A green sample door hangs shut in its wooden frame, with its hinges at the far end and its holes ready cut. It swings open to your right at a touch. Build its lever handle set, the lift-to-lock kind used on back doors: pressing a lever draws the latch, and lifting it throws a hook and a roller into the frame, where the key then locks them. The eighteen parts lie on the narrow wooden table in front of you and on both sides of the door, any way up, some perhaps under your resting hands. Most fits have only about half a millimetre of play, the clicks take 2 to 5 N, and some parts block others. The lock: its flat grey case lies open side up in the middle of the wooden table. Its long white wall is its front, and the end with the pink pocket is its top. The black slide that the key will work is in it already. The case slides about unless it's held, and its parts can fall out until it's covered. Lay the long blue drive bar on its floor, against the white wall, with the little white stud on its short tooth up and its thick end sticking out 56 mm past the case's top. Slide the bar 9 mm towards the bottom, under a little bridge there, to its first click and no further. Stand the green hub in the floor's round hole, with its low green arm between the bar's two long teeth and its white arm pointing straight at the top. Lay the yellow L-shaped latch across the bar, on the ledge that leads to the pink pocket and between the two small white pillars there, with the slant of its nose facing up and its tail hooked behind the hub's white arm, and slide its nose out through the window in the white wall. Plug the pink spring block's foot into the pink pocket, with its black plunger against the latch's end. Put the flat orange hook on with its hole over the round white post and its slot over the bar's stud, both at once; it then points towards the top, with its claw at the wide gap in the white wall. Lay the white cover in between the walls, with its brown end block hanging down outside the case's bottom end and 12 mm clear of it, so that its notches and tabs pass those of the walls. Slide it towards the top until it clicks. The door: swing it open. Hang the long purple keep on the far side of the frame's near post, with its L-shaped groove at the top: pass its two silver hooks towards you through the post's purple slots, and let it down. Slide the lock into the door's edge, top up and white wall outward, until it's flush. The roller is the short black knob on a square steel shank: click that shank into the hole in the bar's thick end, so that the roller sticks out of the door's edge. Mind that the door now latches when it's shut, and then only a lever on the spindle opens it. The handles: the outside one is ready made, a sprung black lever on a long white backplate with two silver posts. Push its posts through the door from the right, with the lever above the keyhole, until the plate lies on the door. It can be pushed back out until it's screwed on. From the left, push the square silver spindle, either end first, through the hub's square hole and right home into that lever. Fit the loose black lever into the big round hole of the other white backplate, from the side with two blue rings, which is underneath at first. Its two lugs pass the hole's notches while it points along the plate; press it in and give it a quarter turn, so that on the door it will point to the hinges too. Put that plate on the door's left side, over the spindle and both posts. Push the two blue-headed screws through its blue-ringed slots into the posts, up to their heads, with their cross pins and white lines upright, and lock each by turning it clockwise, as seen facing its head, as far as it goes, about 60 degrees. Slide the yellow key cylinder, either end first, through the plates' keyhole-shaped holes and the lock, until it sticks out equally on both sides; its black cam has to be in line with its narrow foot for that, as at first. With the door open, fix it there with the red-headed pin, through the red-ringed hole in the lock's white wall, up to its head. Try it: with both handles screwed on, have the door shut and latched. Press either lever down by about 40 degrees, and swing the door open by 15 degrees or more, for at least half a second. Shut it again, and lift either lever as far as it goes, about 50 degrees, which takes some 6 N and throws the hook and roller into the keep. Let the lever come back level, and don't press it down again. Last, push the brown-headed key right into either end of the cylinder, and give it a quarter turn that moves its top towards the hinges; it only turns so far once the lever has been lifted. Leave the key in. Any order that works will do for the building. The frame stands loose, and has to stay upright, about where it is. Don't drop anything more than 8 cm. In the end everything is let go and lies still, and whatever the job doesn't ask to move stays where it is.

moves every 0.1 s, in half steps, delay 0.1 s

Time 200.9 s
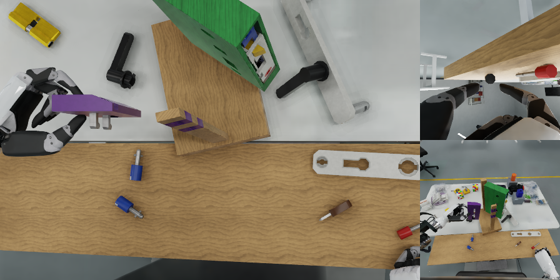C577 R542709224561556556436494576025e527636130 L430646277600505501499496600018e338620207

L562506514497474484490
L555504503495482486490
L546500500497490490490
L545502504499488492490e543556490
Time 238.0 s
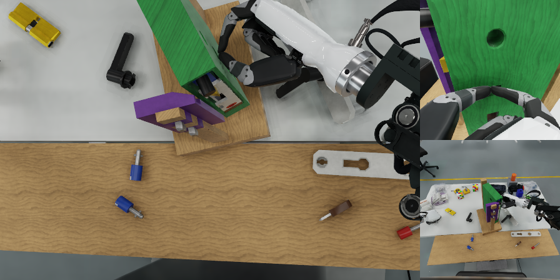C577 R468656291405525481480499598000e542626212 L350714302478597514573506568009e358627228

R476500484500496500500
R485500489
R489500493500498500500
R487500493
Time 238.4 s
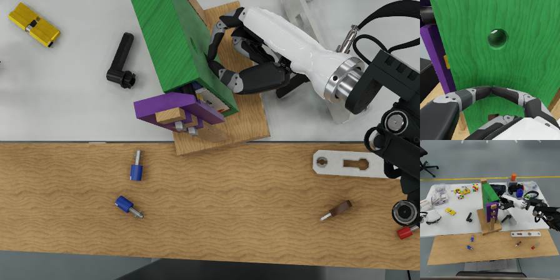C577 R465655289406525479478499598000e541626212 L350714302478597514573506568009e357627228

R487502493500498500500
R491502495
R487500493
R485500491500496500500
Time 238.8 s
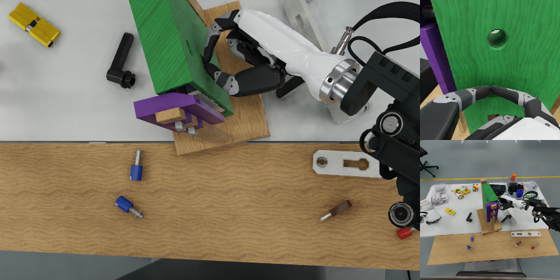C577 R464656288406526479478499597000e541626212 L349714302478597514573506569009e357627228

R485500491
R487500493
R491500495
hold
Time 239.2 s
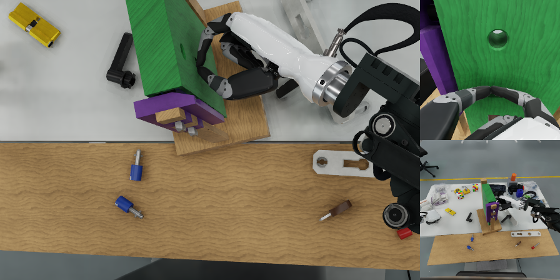C577 R462656287406526477476499597000e541627212 L349714302478597514572506569009e357627228

hold
hold
R526500500 L504470498500500498496
R556498501 L508440495500498496496
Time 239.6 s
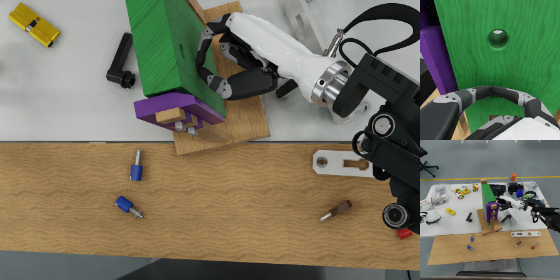C577 R463655287406525476475499597000e542626211 L350713302479597514572506569009e354624226

R551502505 L505452493
R543496484500502498529 L527472484499498488496
R544490458502500500529 L543480470494490480496
R554494453502502498517 L543478468494490480496
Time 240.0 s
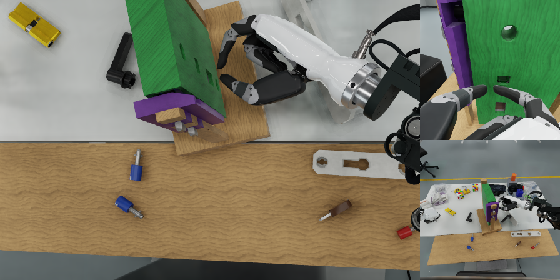C577 R472654283406525476475498597020e547625207 L354705298486598511569502572009e343616221

R539504446502504496505 L545482468494490480496
R522510436504504496500 L547484466494488478496
R516514432 L543486468494490478496
R502520436502502496500 L543488468494490478496
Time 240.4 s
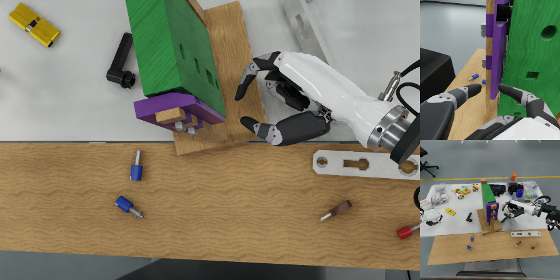C577 R476654271406528478476496597021e555624197 L364701292501600506563495578009e338612216

R488526437504504496500 L545486466496488478496
R482526435 L545486466494490480496
R476530438502502498500 L543488466494490478496
R470532440 L545486468494488478496
